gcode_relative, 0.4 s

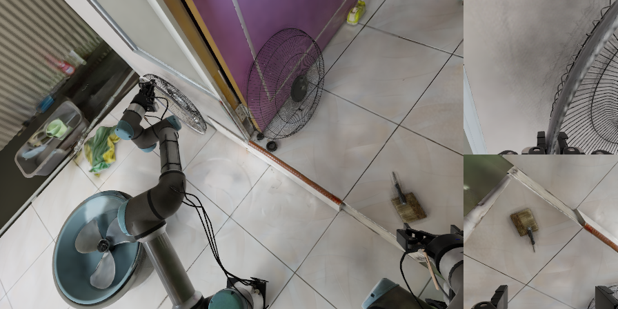R 263 -228 590, 49 1 -87, -1 100 1, 88. L 892 759 442, 96 -6 -26, -25 17 -95, 13. Camera 152 -11 1350, 35 32 -88, 10 -95 -31

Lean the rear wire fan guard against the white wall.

T2 G91 G1 X-0.2 Y0.0 Z-3.0 A1.5 B2.1 C0.0 S0.4
